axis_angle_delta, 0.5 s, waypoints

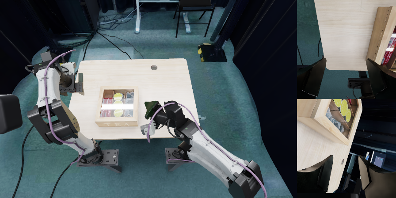R 207 -38 161, 45 79 -42, 33 29 90, 56. L 305 350 169, 33 0 -94, 2 -100 0, 87. Camera -143 -31 866, 50 -1 -87, -3 -100 0

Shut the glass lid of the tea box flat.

done
